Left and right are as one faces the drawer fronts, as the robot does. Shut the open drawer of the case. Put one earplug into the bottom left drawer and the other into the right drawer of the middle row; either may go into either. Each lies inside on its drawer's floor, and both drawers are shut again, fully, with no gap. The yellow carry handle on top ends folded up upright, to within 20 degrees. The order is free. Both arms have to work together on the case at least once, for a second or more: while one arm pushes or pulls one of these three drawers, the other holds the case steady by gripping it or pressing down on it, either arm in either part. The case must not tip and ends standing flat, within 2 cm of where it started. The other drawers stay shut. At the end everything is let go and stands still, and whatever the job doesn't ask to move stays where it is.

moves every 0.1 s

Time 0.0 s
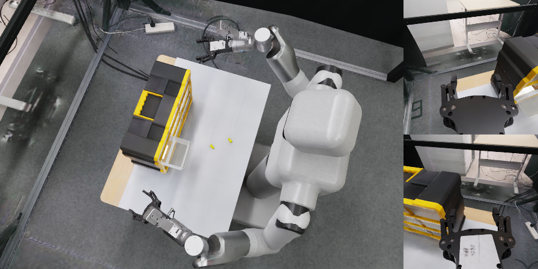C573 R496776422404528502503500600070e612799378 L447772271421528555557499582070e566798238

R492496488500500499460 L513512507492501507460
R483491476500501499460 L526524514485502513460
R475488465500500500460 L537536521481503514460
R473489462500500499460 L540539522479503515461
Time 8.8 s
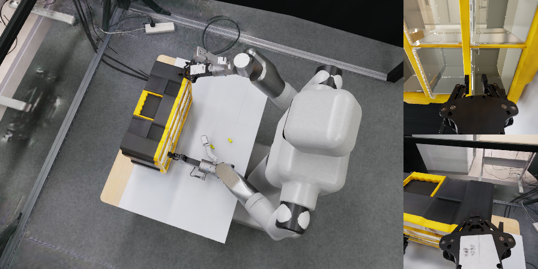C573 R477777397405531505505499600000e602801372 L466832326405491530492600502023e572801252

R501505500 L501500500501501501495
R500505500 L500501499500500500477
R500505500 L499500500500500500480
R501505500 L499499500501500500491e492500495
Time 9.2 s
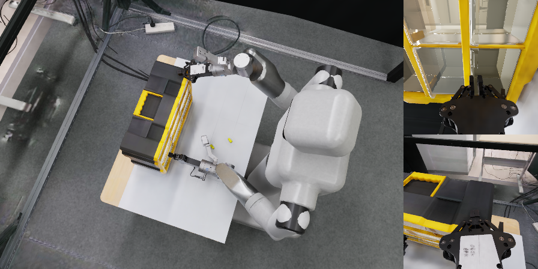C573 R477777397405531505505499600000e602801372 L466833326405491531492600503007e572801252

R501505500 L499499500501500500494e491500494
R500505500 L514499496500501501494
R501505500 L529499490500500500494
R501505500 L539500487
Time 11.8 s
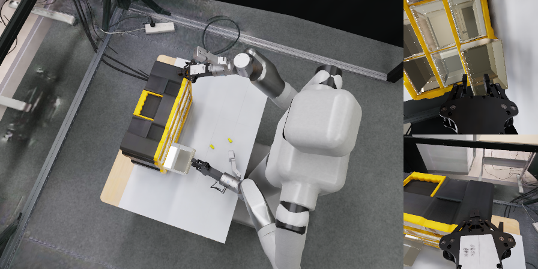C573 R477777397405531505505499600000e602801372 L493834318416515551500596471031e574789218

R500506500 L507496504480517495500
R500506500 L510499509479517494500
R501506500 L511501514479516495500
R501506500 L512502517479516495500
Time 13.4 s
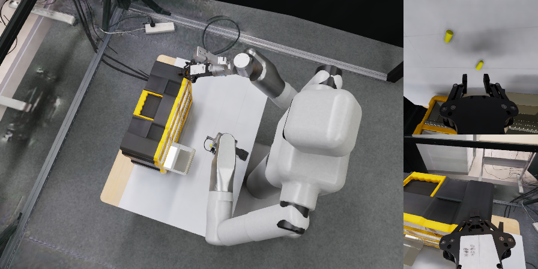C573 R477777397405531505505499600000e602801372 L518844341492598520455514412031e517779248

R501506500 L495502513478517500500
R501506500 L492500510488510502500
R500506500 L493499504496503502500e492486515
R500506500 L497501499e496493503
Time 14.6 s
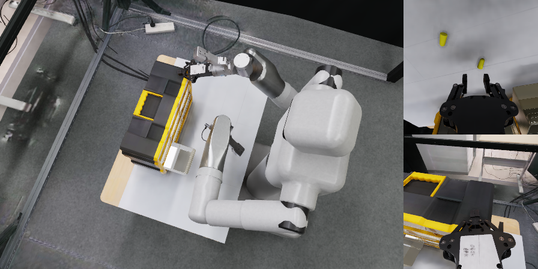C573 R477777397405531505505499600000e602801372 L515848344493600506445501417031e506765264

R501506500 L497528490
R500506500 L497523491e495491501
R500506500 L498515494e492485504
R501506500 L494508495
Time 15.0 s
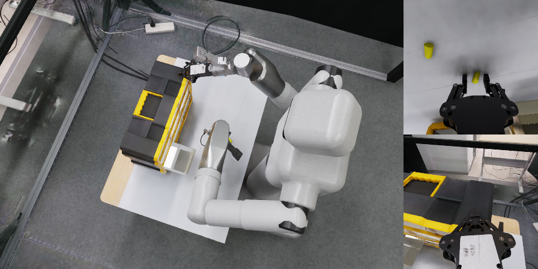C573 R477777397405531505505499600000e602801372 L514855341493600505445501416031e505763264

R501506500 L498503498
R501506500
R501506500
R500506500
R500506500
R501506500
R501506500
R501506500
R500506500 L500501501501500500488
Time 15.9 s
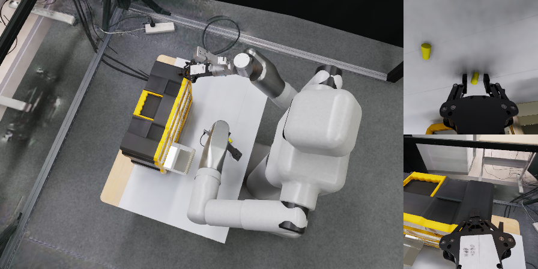C573 R477777397405531505505499600000e602801372 L514856341493600505445501417029e505763264

R500506500 L501501501500500500488
R501506500 L501502499500500500479
R501506500 L501502500500500500485e495489506
R501506500 L501502500500500500492e494486508
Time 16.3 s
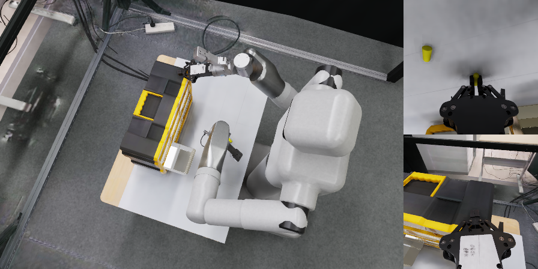C573 R477777397405531505505499600000e602801372 L515857340494600506445501416005e504761264

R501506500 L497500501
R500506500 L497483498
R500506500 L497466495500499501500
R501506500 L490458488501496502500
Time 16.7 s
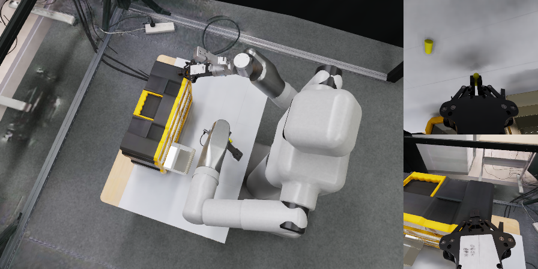C573 R477777397405531505505499600000e602801372 L514851339492600505445500416004e502757264

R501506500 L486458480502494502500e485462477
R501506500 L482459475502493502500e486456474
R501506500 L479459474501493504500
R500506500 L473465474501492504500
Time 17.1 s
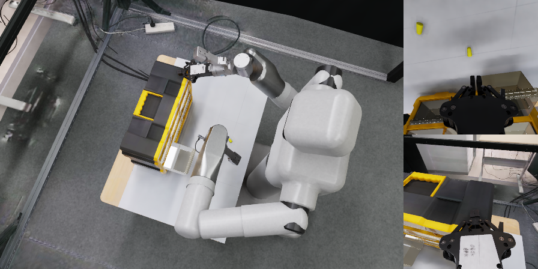C573 R477777397405531505505499600000e602801372 L507833328489599505455500411003e497741252

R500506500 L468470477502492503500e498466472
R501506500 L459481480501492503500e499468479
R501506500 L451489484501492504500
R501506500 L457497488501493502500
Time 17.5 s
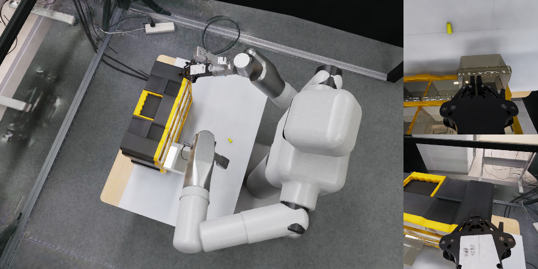C573 R477777397405531505505499600000e602801372 L491826321485599506465500406003e497732244

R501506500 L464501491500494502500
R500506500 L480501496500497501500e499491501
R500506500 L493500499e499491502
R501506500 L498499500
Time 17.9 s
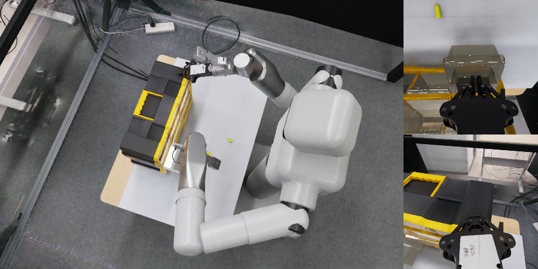C573 R477777397405531505505499600000e602801372 L484826319483598505469500405003e497730243

R501506500
R501506500
R501506500
R500506500
R500506500
R501506500 L519500501500500499528
R501506500 L538499502500500498528
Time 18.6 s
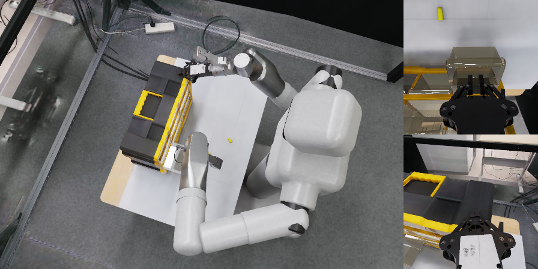C573 R477777397405531505505499600000e602801372 L488826320484598505470500405020e497730244

R501506500 L550507507500501496519
R501506500 L550515512500501495500e497503521
R500506500 L542528518500502495500e497509532
R500506500 L529537521499502496500
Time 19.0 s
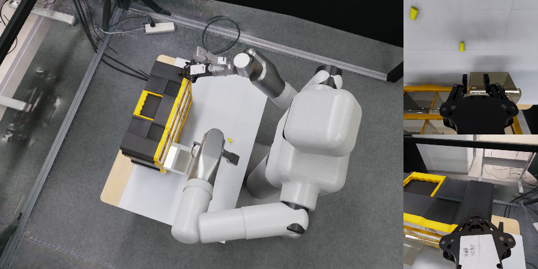C573 R477777397405531505505499600000e602801372 L504832325489599506469503405031e496732250

R501506500 L520538519499501497500
R501506500 L515534517500500497500
R501506500 L508519509
R501506500 L502507502e501501507
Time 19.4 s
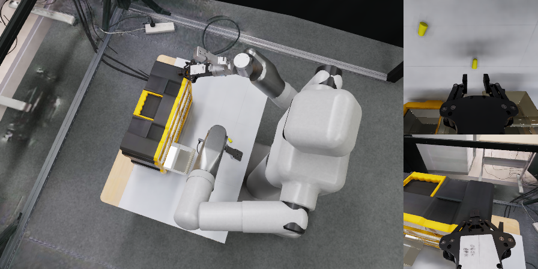C573 R477777397405531505505499600000e602801372 L511844331493600506469504405031e497741260

R500506500
R500506500
R501506500
R501506500
R501506500
R501506500
R500506500 L500512500
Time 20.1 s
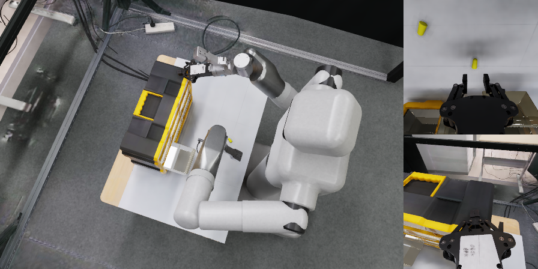C573 R477777397405531505505499600000e602801372 L510845331493600506469504405031e497740261

R500506500 L500525500
R501506500 L501528498
R501506500 L502523498
R501506500 L502515499
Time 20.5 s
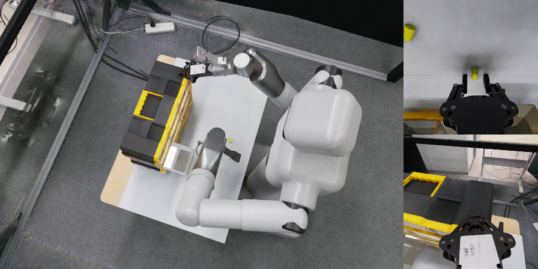C573 R477777397405531505505499600000e602801372 L510854331493600506469504405031e498745262

R501506500 L502510500
R500506500 L501505500
R500506500 L501502500
R501506500
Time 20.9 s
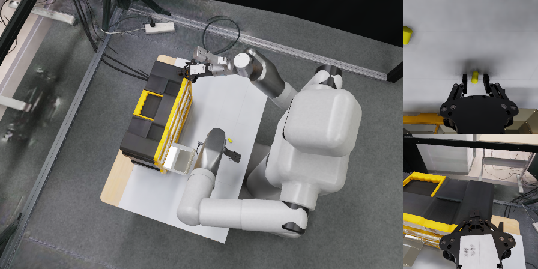C573 R477777397405531505505499600000e602801372 L510856331493600506469503405031e498746263

R501506500
R501506500
R501506500
R500506500
R500506500
R501506500
R501506500 L501501500500500500489
R501506500 L501501500500500500489
R501506500 L501502500500500500479
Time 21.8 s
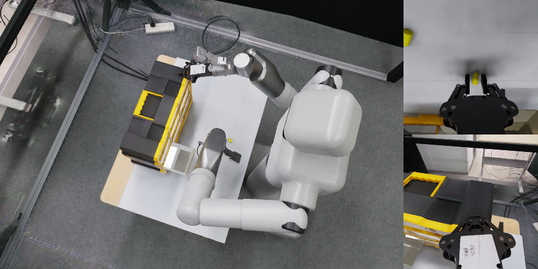C573 R477777397405531505505499600000e602801372 L510856331493600506469503405018e498746263

R500506500 L500502500500500501485
R500506500 L500501500500500500492
R501506500
R501506500
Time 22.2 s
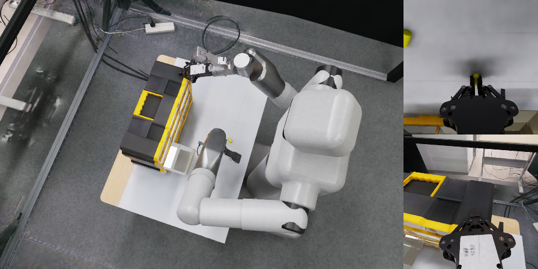C573 R477777397405531505505499600000e602801372 L510857331493600506468503405005e498747264

R501506500
R501506500
R500506500
R500506500
R501506500
R501506500
R501506500
R501506500 L498482497
R500506500 L497463494500500501500
R500506500 L491451489500500503500
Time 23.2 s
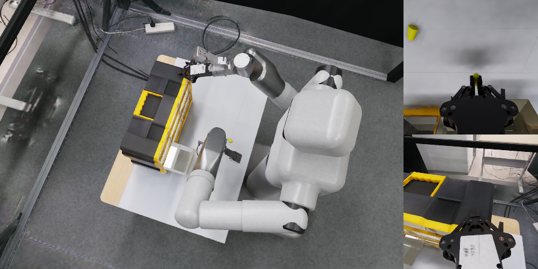C573 R477777397405531505505499600000e602801372 L510848329493600505469503405005e497741259

R501506500 L487450484500500504500
R501506500 L480452481500500504500
R501506500 L475454481501500504500
R501506500 L462467485501500504500
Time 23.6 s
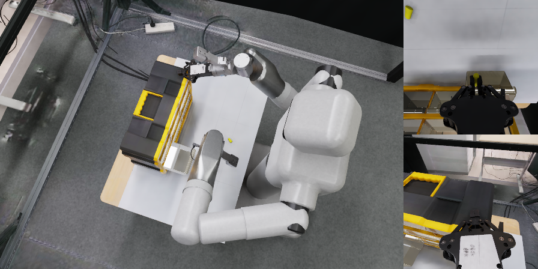C573 R477777397405531505505499600000e602801372 L501830322488599505468501405005e496729249

R500506500 L452479489500500505500e502476485
R500506500 L453491494500499504500e501484495
R501506500 L458498496500499503500
R501506500 L476501497
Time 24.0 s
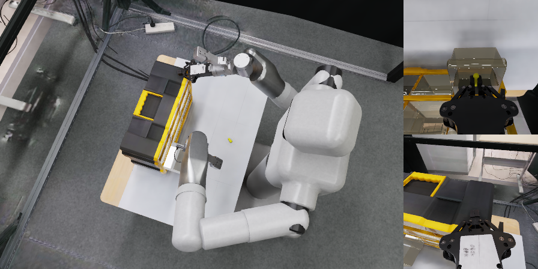C573 R477777397405531505505499600000e602801372 L486826320484599506469501405005e496724246

R501506500 L491500498
R501506500
R500506500
R500506500
R501506500
R501506500
R501506500
R501506500 L497518502
R500506500 L493535503
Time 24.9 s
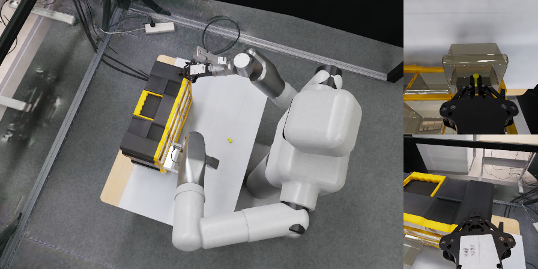C573 R477777397405531505505499600000e602801372 L482830320483598506469501405005e496726247

R500506500 L495544501
R501506500 L495544501
R501506500 L497536501
R501506500 L499529501
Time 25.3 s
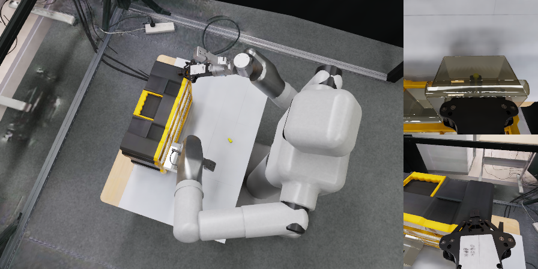C573 R477777397405531505505499600000e602801372 L479846321483598506469500405005e496734252

R501506500 L499519501
R500506500 L501512500e501512502
R500506500 L501505500e501508499
R501506500 L502502500
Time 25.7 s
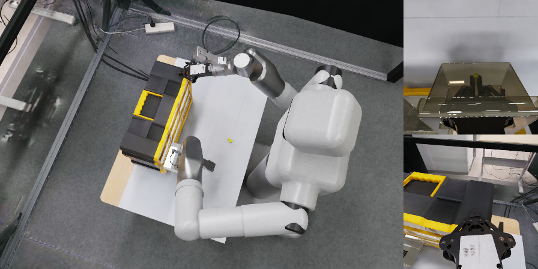C573 R477777397405531505505499600000e602801372 L479850321483598506469500405005e496738253

R501506500
R501506500
R501506500
R500506500
R500506500
R501506500
R501506500 L500500500500501500518
R501506500 L500500500500501500518
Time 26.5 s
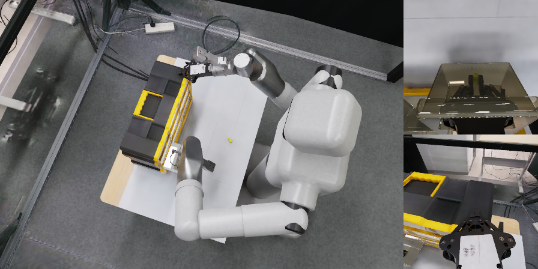C573 R477777397405531505505499600000e602801372 L479850321483598506469500405015e496738253

R501506500 L500500501500500500513
R500506500
R500506500 L503480499
R501506500 L507460498
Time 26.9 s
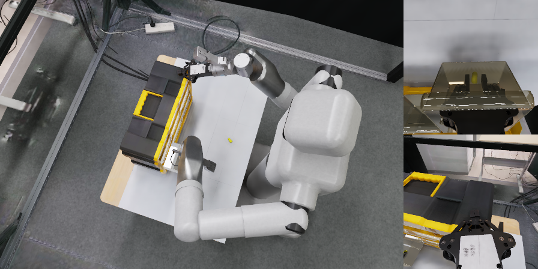C573 R477777397405531505505499600000e602801372 L481845320484599505469499405022e496735251

R501506500 L508446500
R501506500 L510443499
R501506500 L524460494502501506477
R500506500 L536478490504501511477
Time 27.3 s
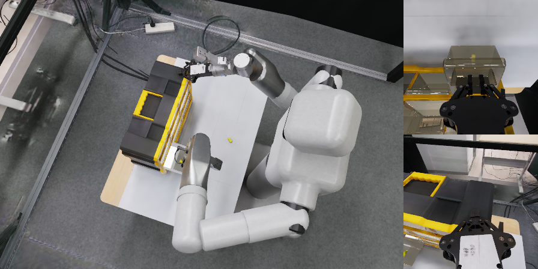C573 R477777397405531505505499600000e602801372 L487827319477597507470500405006e496727245

R500506500 L542507487504502512488
R501506500 L536525488505501514500
R501506500 L521541492503501512500
R501506500 L507547499502502510500
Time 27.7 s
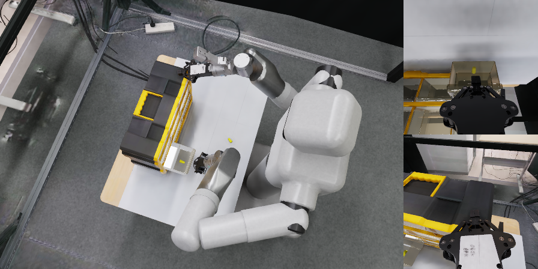C573 R477777397405531505505499600000e602801372 L495837316457589514469500405000e496732246

R501506500 L484533505501501506500
R501506500 L473517508500500502500
R500506500 L461504512
R500506500 L461501514501500502500
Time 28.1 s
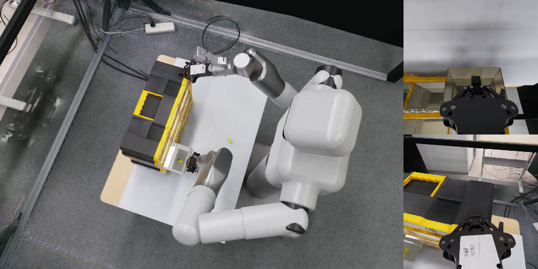C573 R477777397405531505505499600000e602801372 L484844319454588515469500405000e496737250

R501506500 L460499514e501505500
R501506500 L460498514e501506501
R501506500 L465499512
R501506500 L469499510500499502500
